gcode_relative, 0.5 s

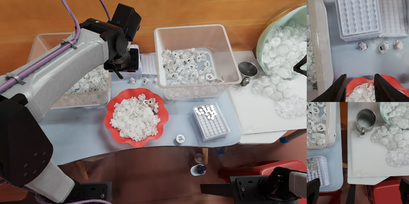R 274 -353 314, 47 0 -88, 2 -100 1, 90. L 402 150 171, 43 0 -90, -2 -100 -1, 31. Camera 23 78 652, 44 -4 -90, -4 -100 2

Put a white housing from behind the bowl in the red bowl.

T2 G91 G1 X12.9 Y-19.2 Z-13.8 A0.2 B0.1 C0.0 S29.9
